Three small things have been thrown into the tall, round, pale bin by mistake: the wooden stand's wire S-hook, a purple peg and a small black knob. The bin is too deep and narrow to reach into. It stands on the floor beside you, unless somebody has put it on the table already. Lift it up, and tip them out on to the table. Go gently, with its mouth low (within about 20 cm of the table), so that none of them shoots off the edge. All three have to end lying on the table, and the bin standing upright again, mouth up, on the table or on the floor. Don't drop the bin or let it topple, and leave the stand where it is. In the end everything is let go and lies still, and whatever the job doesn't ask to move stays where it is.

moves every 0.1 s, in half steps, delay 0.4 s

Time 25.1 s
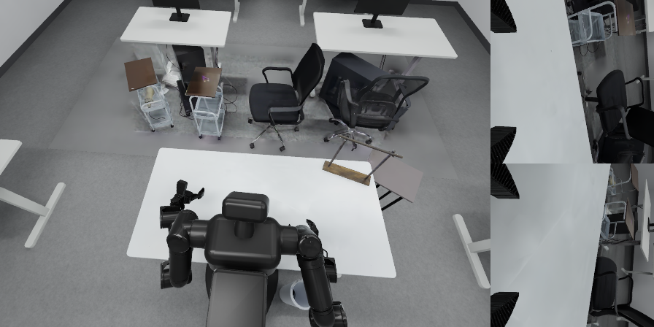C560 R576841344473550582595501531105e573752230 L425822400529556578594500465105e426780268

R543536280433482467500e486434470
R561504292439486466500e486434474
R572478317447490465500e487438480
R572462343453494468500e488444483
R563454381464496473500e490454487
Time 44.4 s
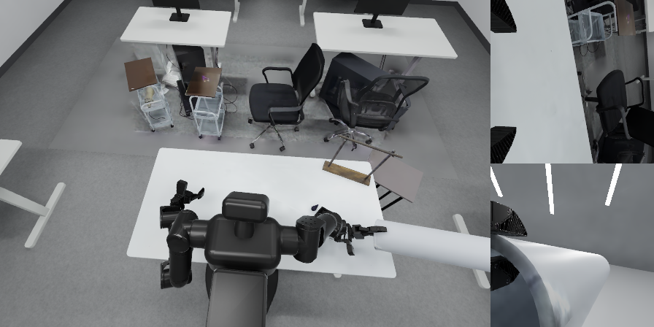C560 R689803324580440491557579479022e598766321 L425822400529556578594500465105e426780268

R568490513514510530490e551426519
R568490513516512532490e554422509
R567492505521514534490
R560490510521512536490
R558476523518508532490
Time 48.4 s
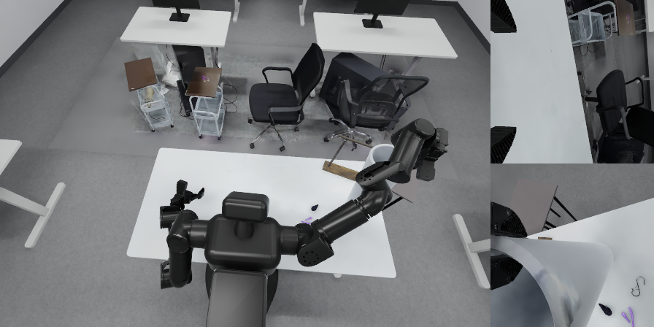C560 R680727378515598514406510532020e610677328 L425822400529556578594500465105e426780268

R473502508506498513490
R483500506503498508490
R489496508
R489496510
R489494510
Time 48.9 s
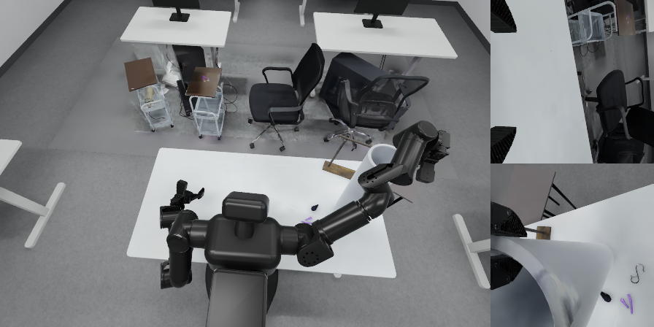C560 R678728377508598516405503532020e611676326 L425822400529556578594500465105e426780268

R491494509
R491494509
R493496507
R495498505
R496500503
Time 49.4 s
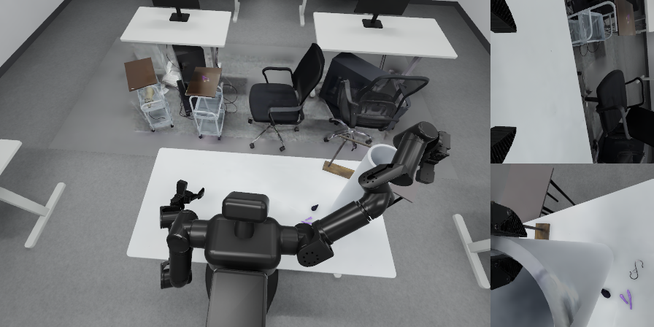C560 R677729377507598517405501532020e611677326 L425822400529556578594500465105e426780268

hold
hold
hold
hold
R500506500502500500490
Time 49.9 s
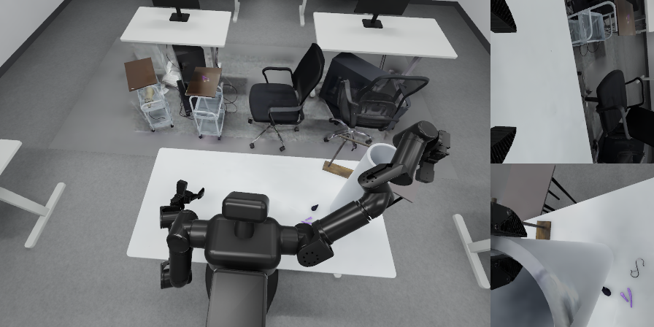C560 R676728378506598517405500531020e611676326 L425822400529556578594500465105e426780268

R500512500504500501490
R498520500506500503490
R496522503508500503490
R498518502506498501490
R495508505
R496508503
R498512502502500500490
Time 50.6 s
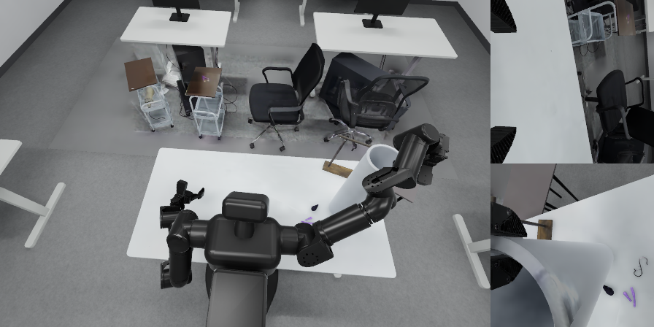C560 R676731378506598520405499532020e613676323 L425822400529556578594500465105e426780268

R500514500
R498508502
R496506503
R498508502
R498506500
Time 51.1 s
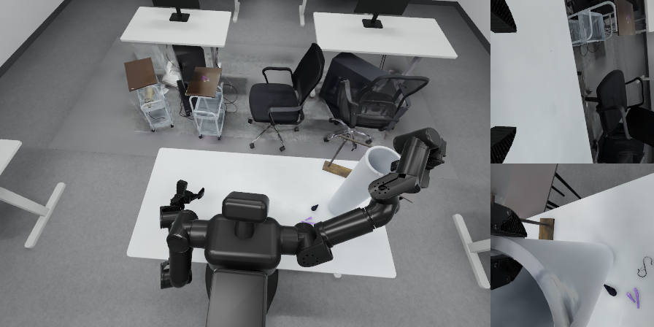C560 R676734378506597522405498531020e615677319 L425822400529556578594500465105e426780268

hold
hold
hold
hold
R502502502502500502528
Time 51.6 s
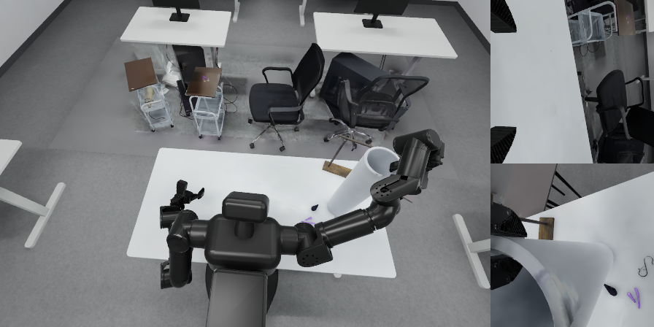C560 R676736378505597523405498531020e616678318 L425822400529556578594500465105e426780268

R502504502502500502528
R504494499500502500540
R503488496498502500529
R505468495498500498525
R507456493498500498515
R505442493497502496519
R505436493497502496514
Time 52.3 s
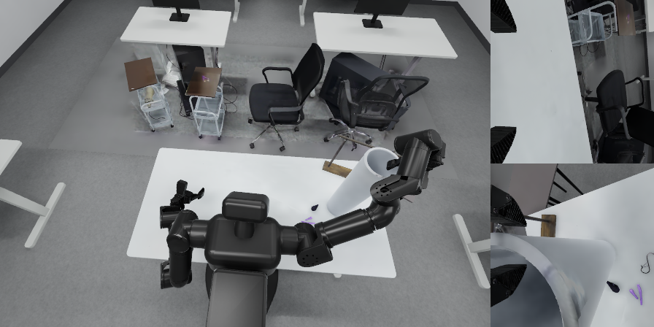C560 R675735379504597525405496531052e616677318 L425822400529556578594500465105e426780268

R492444497497502496525
R481456496497502496519
R478472499498500500519
R486484498498500500512
R497498496498502498506
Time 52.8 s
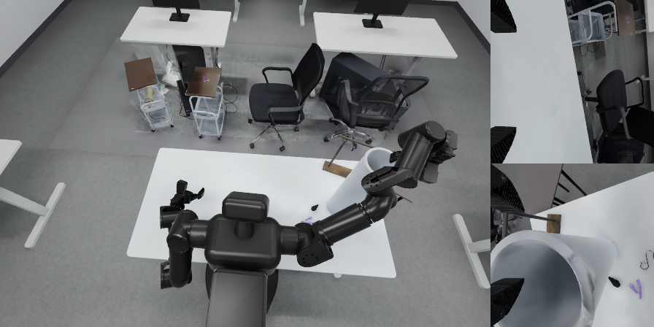C560 R674721379504597525405496531082e611674323 L425822400529556578594500465105e426780268

R501502496
R502504498
R502504498
R502506498
R501506496
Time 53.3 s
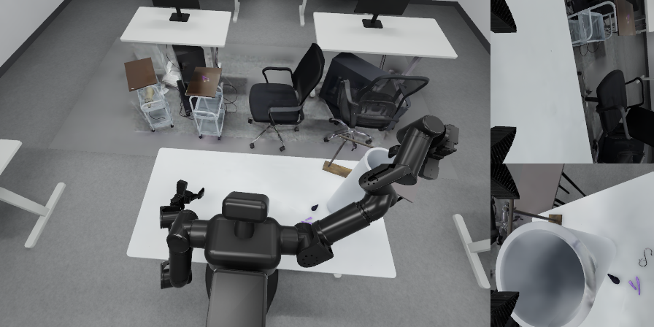C560 R671715379505597525405497531105e609670323 L425822400529556578594500465105e426780268

R502504498
hold
hold
hold
hold
hold
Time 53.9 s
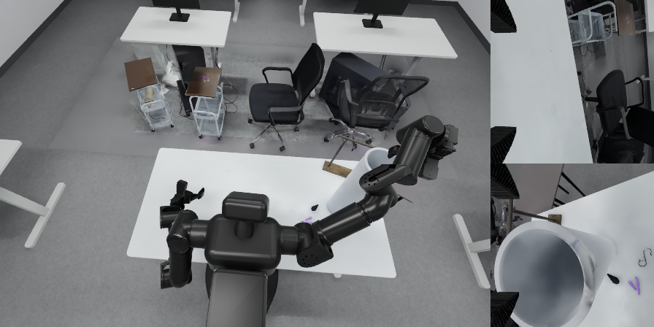C560 R670715379504597524405496532105e609670323 L425822400529556578594500465105e426780268

hold
hold
hold
hold
hold
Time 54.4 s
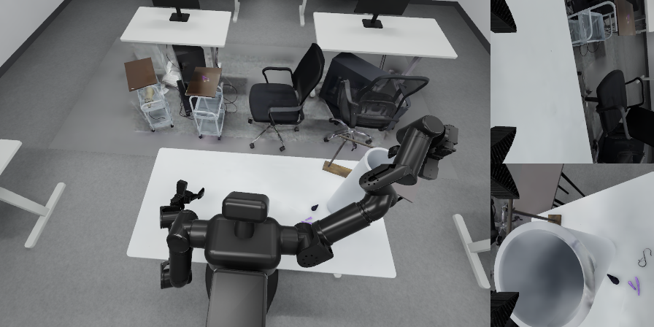C560 R671715379505597524405497532105e609670323 L425822400529556578594500465105e426780268

hold
hold
hold
hold
hold
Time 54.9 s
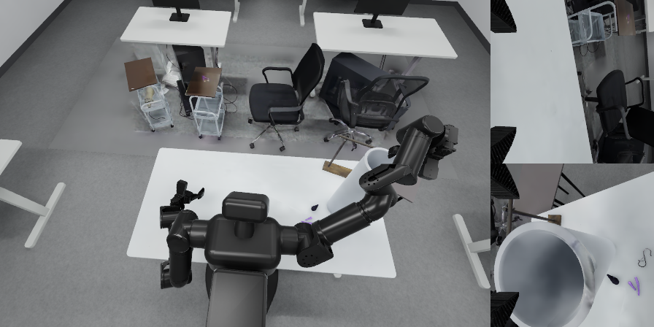C560 R671715379505597524405497532105e609670323 L425822400529556578594500465105e426780268

done
